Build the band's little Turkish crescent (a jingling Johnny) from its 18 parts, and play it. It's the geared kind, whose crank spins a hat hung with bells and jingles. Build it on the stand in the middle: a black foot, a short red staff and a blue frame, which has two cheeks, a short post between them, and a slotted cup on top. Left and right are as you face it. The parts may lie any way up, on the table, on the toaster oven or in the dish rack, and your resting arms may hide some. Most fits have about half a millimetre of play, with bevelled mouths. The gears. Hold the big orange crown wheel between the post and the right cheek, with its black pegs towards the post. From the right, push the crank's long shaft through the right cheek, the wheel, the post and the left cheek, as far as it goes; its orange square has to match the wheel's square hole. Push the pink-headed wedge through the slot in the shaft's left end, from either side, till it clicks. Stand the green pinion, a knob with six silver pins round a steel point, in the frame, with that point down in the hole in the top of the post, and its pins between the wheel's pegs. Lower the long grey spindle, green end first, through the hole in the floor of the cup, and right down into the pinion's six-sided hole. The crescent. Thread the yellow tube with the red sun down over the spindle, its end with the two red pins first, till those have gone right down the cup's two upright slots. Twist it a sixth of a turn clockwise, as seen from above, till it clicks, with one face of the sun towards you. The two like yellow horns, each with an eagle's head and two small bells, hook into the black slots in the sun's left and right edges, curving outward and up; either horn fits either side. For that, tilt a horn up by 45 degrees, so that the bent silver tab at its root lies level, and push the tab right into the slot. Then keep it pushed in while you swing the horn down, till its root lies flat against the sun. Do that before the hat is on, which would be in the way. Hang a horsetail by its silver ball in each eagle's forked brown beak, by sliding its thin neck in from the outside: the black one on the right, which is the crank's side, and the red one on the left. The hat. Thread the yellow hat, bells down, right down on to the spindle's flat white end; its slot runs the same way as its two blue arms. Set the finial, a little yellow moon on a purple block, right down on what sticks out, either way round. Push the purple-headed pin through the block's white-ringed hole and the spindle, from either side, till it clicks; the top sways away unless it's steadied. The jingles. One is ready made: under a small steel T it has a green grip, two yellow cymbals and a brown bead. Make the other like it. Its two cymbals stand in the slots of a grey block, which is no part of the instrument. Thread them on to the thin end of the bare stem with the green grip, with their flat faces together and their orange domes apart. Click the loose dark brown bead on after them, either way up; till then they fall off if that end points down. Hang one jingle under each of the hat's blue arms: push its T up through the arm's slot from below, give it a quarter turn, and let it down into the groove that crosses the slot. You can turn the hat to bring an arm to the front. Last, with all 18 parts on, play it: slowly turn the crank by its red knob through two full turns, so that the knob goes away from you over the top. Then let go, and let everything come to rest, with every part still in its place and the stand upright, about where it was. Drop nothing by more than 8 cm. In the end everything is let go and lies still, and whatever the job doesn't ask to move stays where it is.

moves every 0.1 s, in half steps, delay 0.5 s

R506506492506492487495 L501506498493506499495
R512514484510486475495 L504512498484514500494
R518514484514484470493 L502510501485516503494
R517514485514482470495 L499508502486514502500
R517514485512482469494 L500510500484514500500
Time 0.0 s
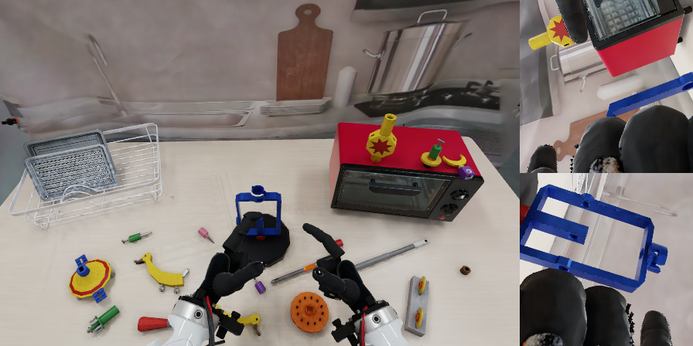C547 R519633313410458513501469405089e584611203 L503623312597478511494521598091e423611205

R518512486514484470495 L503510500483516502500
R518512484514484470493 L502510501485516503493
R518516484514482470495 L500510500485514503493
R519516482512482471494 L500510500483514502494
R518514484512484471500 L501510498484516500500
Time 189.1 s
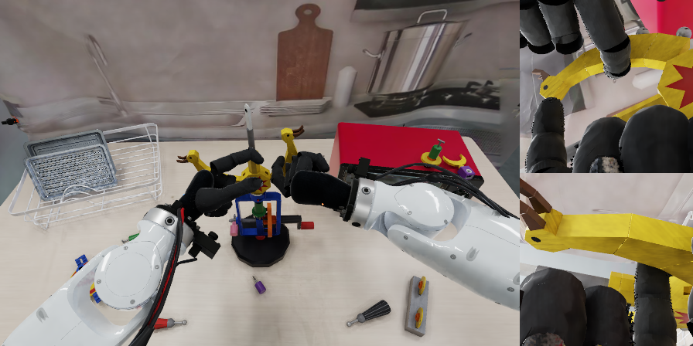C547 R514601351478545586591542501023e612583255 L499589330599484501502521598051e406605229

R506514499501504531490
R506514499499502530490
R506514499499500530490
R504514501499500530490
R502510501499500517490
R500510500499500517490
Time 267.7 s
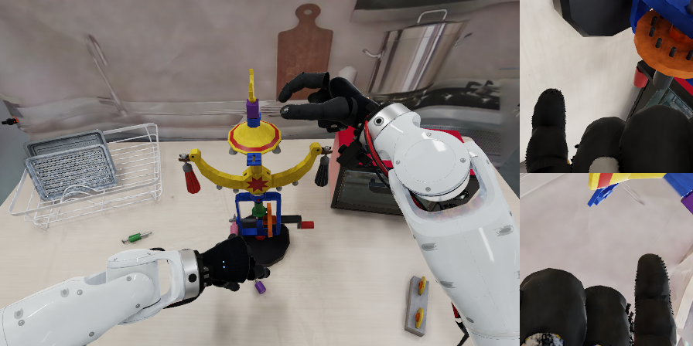C547 R511568351400497497503492400031e583610252 L491652314507599515585486550038e393588246

R498500499 L502520497
L502516497
L500516497499500502500
L501516496
L502516497497498500500
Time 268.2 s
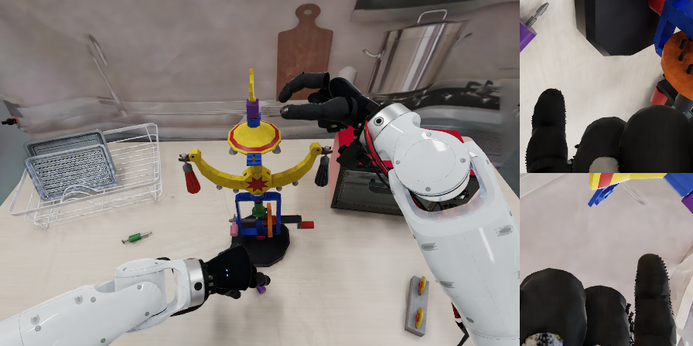C547 R511568352400497497503492400031e583610252 L491658313506599514585488551038e395590246

L502512497
L501506498
hold
hold
hold
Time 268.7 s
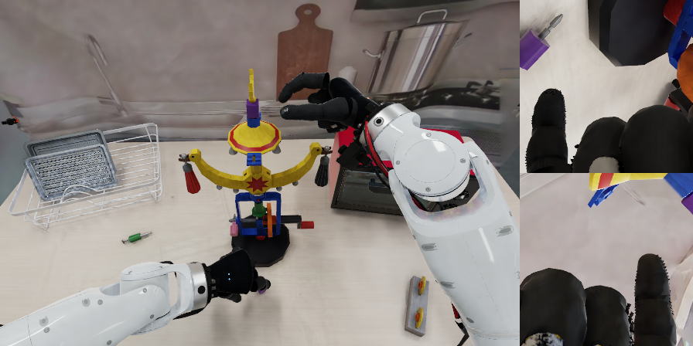C547 R511568351400497497503492400031e583610252 L491661313505599513585489552038e396591246

L519506505507498513500
L538508510514496524500
L548508507514498521500
L537516509511500519500
L519512505505500509500
L506514502
L498522506
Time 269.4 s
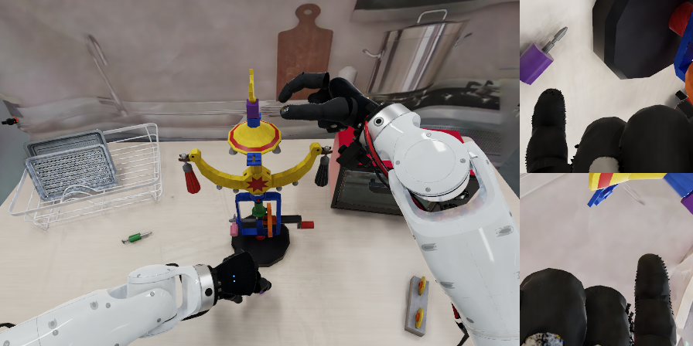C547 R511568351400497497503492400031e583610252 L493664314497599515584494554038e398593247

L498524503500500503500
L499518502
L500510500
L500510500
L500512500
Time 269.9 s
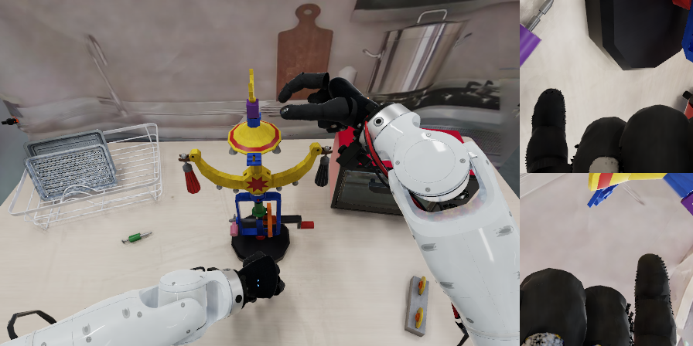C547 R511568351400497497503492400031e583610252 L499668315487597522584499554038e405598250

L499516502
L499512502
L500508500500500500486
L498508499500500500486
L498504499500500500473
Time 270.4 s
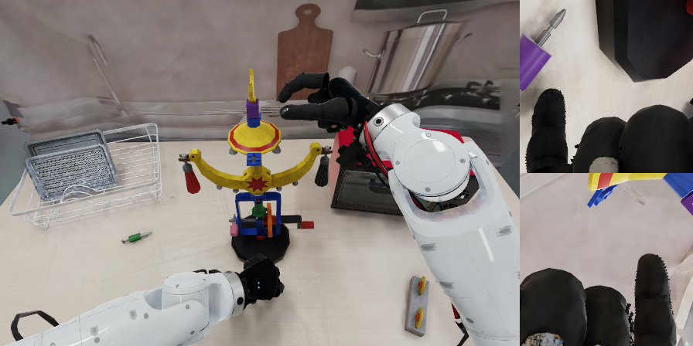C547 R511568351400497497503492400031e583610252 L499671316486597522584500554038e406599250

L498502499500500500479
L498502499500500500489
L500502500500500500489
L500502500500500500489
hold
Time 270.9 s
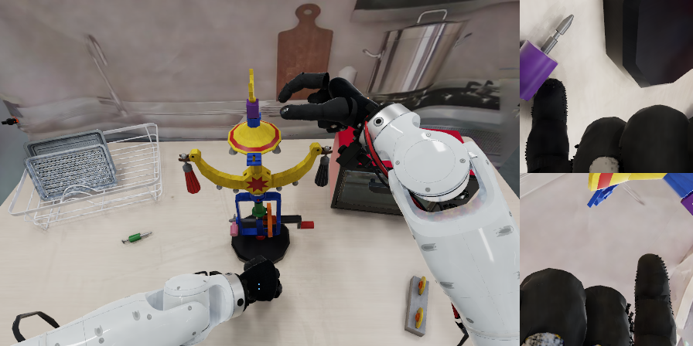C547 R511568351400497497503492400031e583610252 L499673316486597522584499554019e407599250

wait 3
R503498500498494503500 L498476499
R506496499493488505500 L498450499
R510492503493488502500 L507426508506496499490
R510490503496490502500 L513418516511494496490
R508492503496492502500 L514428511509494495490
R509496505495492503506 L515430517512488494490
R509494505495492503506 L521426519519484492490
R509494505496492502500 L524432514517486491490
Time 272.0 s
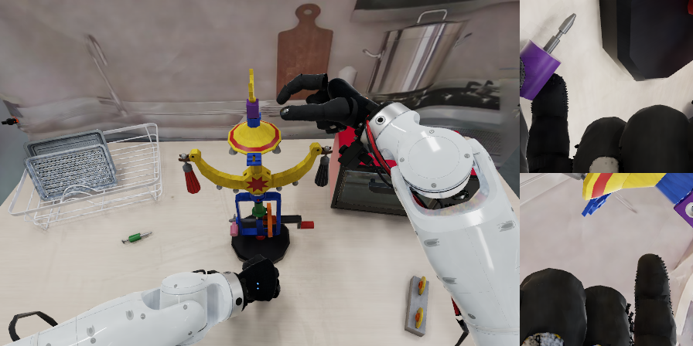C547 R511568351401495491510489401031e583610253 L498668315485597521584501555014e405598250

R509492505496492502500 L525434510515486491490
R509494505496492502500 L525426517519482492490
R509494505496492502500 L526432513517484491490
R509492505496490502500 L525434510516486490490
R510490503495490503500 L524430514519484489490
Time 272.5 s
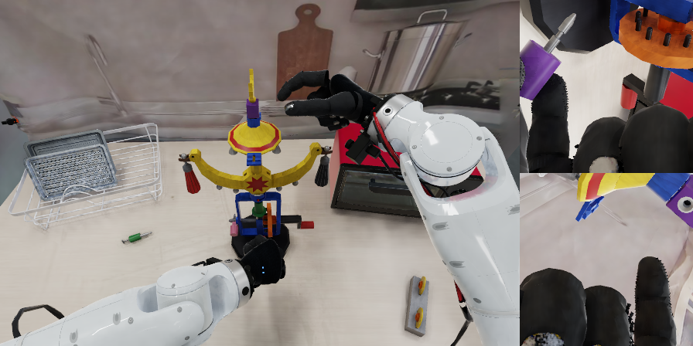C547 R512567351402491482519484403036e583608257 L502650319486594532577490563014e404598249

R509490505496492502500 L524432514517484491490
R509492505496492502506 L523434513517484491490
R510490503493490502506 L522430515519484489490
R510492503493492502500 L521436512516486490490
R510490503496492502500 L521436512516484492490
